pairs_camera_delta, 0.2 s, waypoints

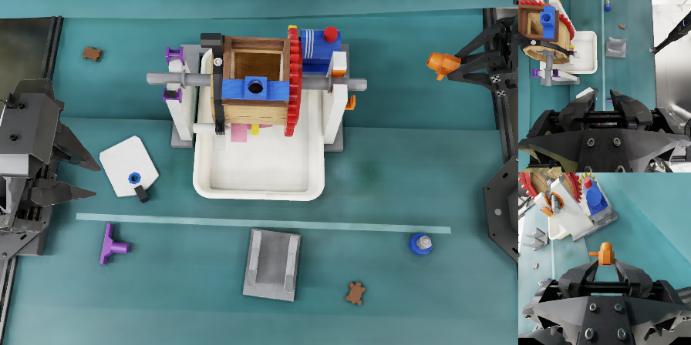R 340 -181 780, -77 12 63, 34 -75 56, 33. L -208 9 558, 59 26 77, -4 95 -30, 27. Camera 785, -1 -30 -95

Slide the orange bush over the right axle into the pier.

R: position x=-26 y=+20 z=-9 rotation rx=-14.2 ry=-8.0 rz=-2.4 grip=-11 | L: rotation rx=+0.0 ry=+0.1 rz=-0.1 grip=+1
